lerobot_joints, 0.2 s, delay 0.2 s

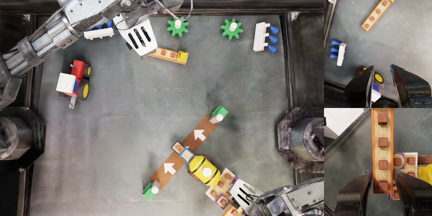R joints 31 -16 42 9 46 -21, -181 -210 119, -26 23 -94, 66 75 0, 31. L joints 30 24 -37 0 101 -2, 238 64 237, 1 -2 -100, -86 -50 0, 27. Camera -6 -8 861, 12 1 -99, 0 -100 -1
{"right_j1.pos": 31.2, "right_j2.pos": -16.4, "right_j3.pos": 41.7, "right_j4.pos": 8.7, "right_j5.pos": 45.5, "right_j6.pos": -21.4, "right_grip.pos": 48, "left_j1.pos": 30.1, "left_j2.pos": 24.5, "left_j3.pos": -37.0, "left_j4.pos": 0.3, "left_j5.pos": 100.6, "left_j6.pos": -1.7, "left_grip.pos": 41}

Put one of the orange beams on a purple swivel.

{"right_j1.pos": 28.6, "right_j2.pos": -11.3, "right_j3.pos": 37.2, "right_j4.pos": 10.2, "right_j5.pos": 45.8, "right_j6.pos": -25.2, "right_grip.pos": 0, "left_j1.pos": 30.1, "left_j2.pos": 24.5, "left_j3.pos": -37.0, "left_j4.pos": 0.3, "left_j5.pos": 100.6, "left_j6.pos": -1.7, "left_grip.pos": 42}
